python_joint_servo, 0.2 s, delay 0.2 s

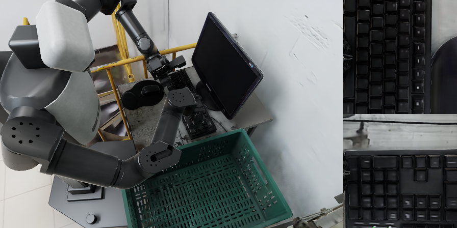R joints -65 -9 86 -82 17 56 68, 489 33 48, 15 7 -99, 95 27 16, 0. L joints -71 72 -104 -117 127 7 57, 397 307 32, 33 10 -94, 27 -96 -1, 0. Camera 330 -477 999, 4 55 -84, 100 -7 0
right.servo_j([-1.136, -0.162, 1.504, -1.426, 0.298, 0.969, 1.193])
right.gripper.move(0.000)
left.servo_j([-1.231, 1.248, -1.810, -2.038, 2.222, 0.120, 0.992])
left.gripper.move(0.000)

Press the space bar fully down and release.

left.servo_j([-1.257, 1.273, -1.794, -2.072, 2.244, 0.142, 1.018])
left.gripper.move(0.014)
